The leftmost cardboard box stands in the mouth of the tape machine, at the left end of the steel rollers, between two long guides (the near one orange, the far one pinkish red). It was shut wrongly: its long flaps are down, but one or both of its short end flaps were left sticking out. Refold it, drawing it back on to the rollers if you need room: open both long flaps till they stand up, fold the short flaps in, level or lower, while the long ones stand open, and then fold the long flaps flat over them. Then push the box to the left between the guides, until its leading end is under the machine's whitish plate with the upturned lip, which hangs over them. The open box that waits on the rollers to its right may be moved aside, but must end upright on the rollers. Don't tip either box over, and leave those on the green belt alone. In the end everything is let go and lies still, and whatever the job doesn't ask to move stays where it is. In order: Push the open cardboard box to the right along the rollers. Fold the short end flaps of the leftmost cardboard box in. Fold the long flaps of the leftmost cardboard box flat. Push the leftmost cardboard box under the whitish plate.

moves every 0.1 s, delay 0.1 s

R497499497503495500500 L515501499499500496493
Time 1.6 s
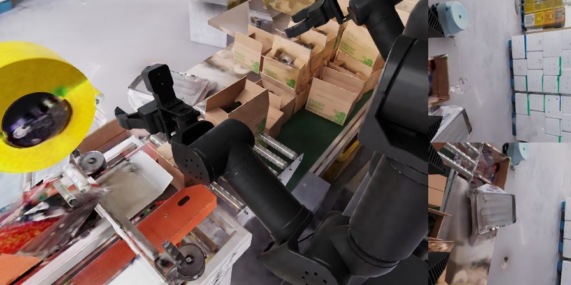C548 R559632494427561532540500592094e640625413 L448631402434528570573501568095e551626303

R494499494505491499500 L530501498498500493493
R495501493506490499500 L537499499499501492494e508500487
R496502495504493499500e518496507 L525499500499501495500e498498484
R498503495503493499495e521495510 L523500498498501496492
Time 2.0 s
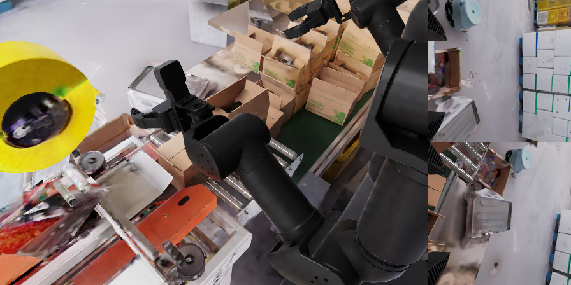C548 R556631492424558528529493595094e644625413 L458632401437535569573496568088e555627301

R496500494505490499495 L532502499498501493493
R494501493506490499495 L538502501499501492494
R497502496504494499500 L524500501499501495500e500499490
R497502494503493499500e515494509 L524502501499501495493e498498489
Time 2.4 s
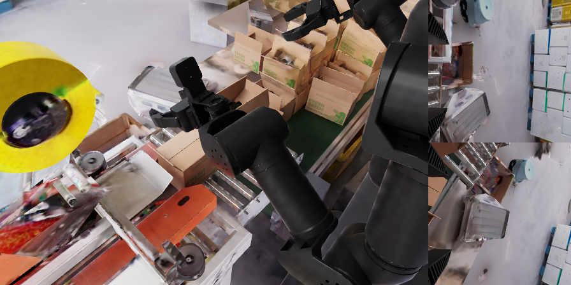C548 R554631490421557522517486597089e650623416 L470633401441543569573491568081e559627300

R494501492505490499500e518492512 L529504498498501494493
R495501494506490498500 L539504501498501492495
R496503495503493499500 L524502501499500495500
R496502494504493499495 L524501502500501495492e501499496
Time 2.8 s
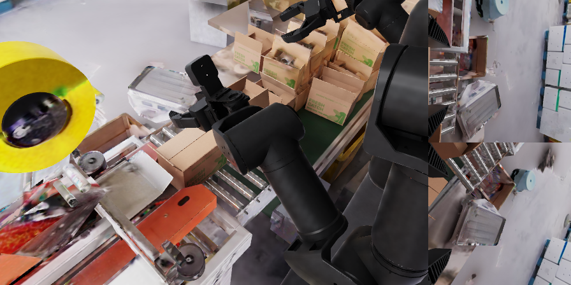C548 R551630488419557516505479598089e655620419 L482634400446550568572486568074e561627299

R495502493505491499495 L531505501498501492493e503499496
R493501492505489499495 L536507501497501492494
R496502495503493499500 L523503502499501495500
R496502495504493499500 L524504502499501495492
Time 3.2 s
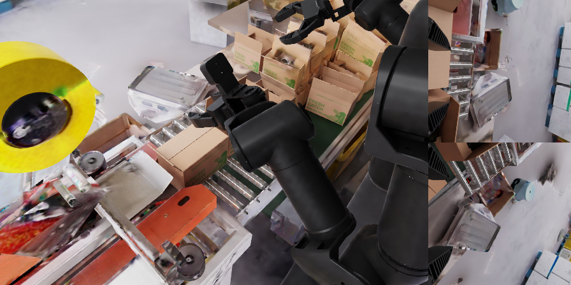C548 R549630485418556510493472596084e658619422 L493636401451556567571481568068e565627299

R494500492505490499500 L530507501498500493493e510500501
R494501492506489499500 L538508504499501491495e512499500
R496501495504493499500 L522506502499501495500
R496502495503493499500 L523507503499501495500
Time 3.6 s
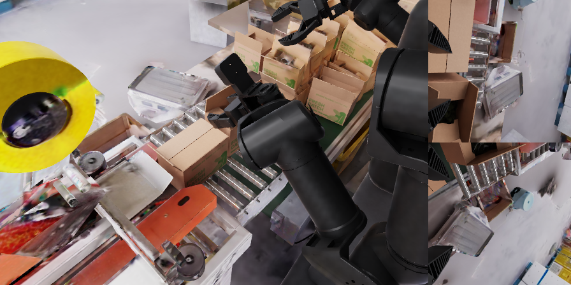C548 R547630483417556504480465591083e660617425 L505639401457562566569476568061e570627300

R493500493505490499500 L530509503498501493500
R494500494506490499500 L536510505498501492500e510499500
R496500495504494499500 L523506503499500495500e501499495
R497501496502495499500 L519507503499501495500
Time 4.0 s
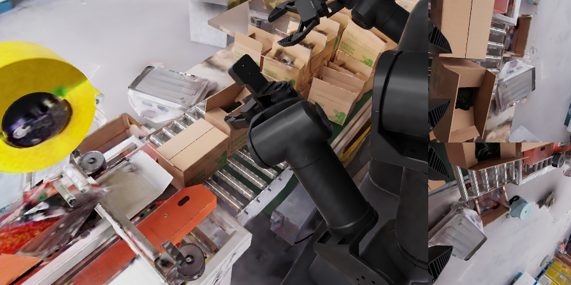C548 R545630480418557498469459586083e660615428 L516642403463567565567471568061e574626301

R496500495503494500500 L518507503499501495500
R496501497503494500500 L518507504499501496500e498500494
R497501497502496499500 L514506502499501497500e492500490
R498501498501497499500 L512506502499501497500
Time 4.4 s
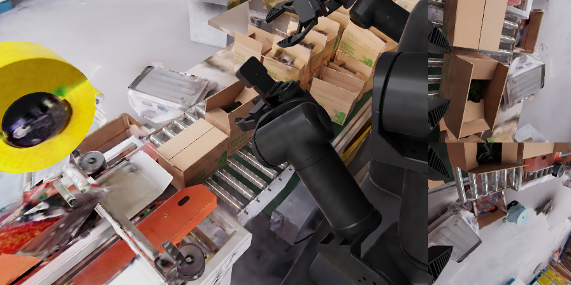C548 R543630479418557494463455581083e660614431 L522644404468570564566468568061e575626300

R498500498501497500500 L509503502
R499501498501497500500 L508502502500500498500e490500491
R499501498501498499500 L507503501e485500489
R498501498501498499500 L507504501499501499500
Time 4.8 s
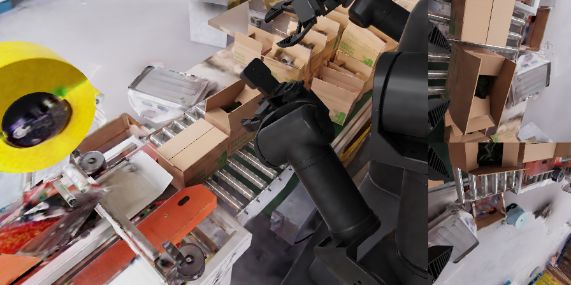C548 R543629478419558492460454579083e660614432 L526646404470571564565466568061e573626297

R498500498502498500500 L508503502499501498500
L506502502e485500492
L503501501e484500490
hold
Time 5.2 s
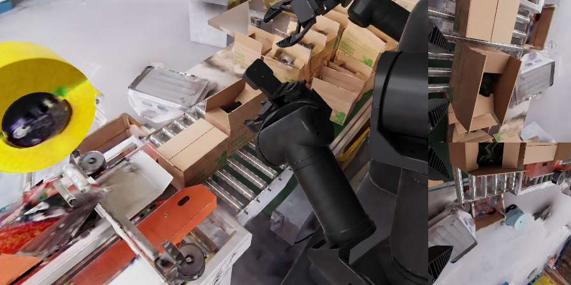C548 R542629478419558492458453577083e660613433 L528647405472572563565466568061e569626295

hold
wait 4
L503514504499500500500
L506528508498501500500
L509529507497502500500e485499492
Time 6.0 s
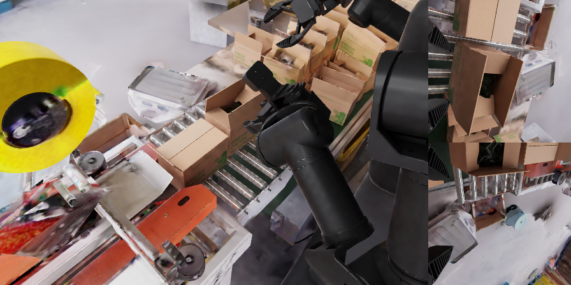C548 R542629478419558492458453577083e660613433 L528650406471572563565467568061e567626293

L508529507497502501500e481499493
L507532509497502501500
L507529508497502500500
L506529509497501501500
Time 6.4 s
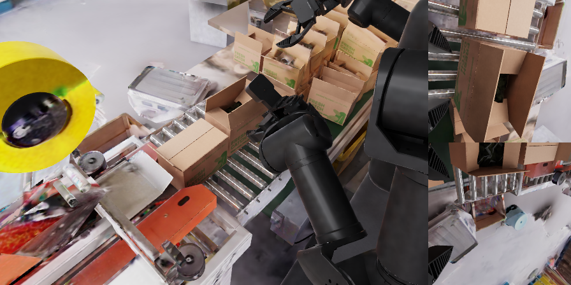C548 R542629478419558492458453577083e660613433 L531663409472575560567470568061e563626292

L505531511497501501500e486501506
L507528510497502500500e484501505
L502528510497502501500
L502531514498502501500
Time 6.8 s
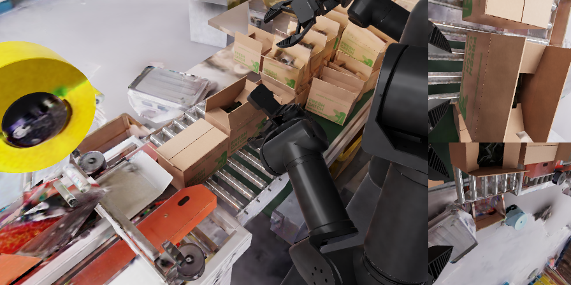C548 R542629478419558492458453577083e660613433 L533675413472577558568473568061e559626295

L502528511
L497525514497501501500
L492525520497501501500e481501525
L492519519498501501500e478500521
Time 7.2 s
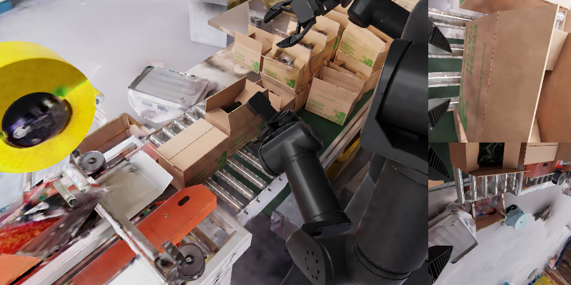C548 R542630478419558492458453577083e660613433 L533686419473578556570476568061e557627301

L487510515
L485502517
L480499522
L474498525500498500500e479495525
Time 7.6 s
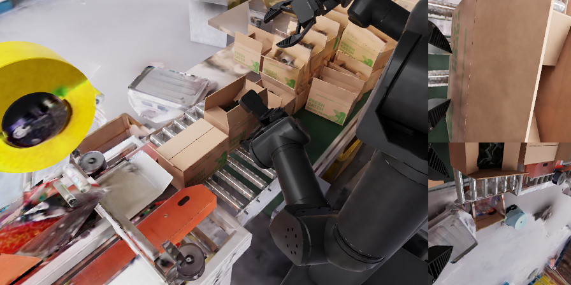C548 R542630478419558492458453577083e660613433 L528691426473579555571478567061e550626310

L470497525e477493526
L470496526501498501500
L472497526
L472498525500498501500
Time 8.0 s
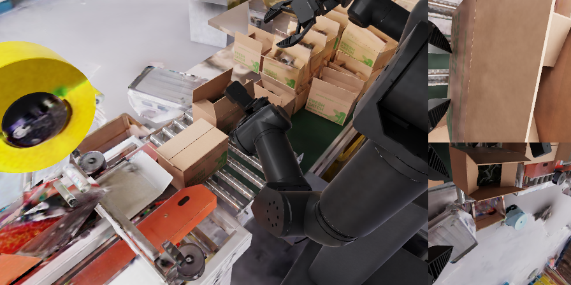C548 R542630478419558492458453577083e660613433 L518690436472579554569477569061e543624320

L470497525500497501500e479487529
L471497526e478485529
L476497519
L484497514
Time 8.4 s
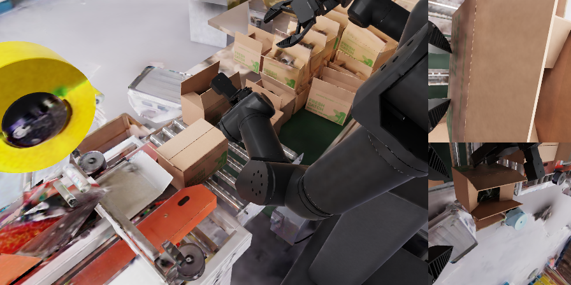C548 R542630478419558492458453577083e660613433 L508690445471579553567477570061e537620330

L501490499501499500500
L514480487e494505477
L523478481502500500500e495506469
L515487490
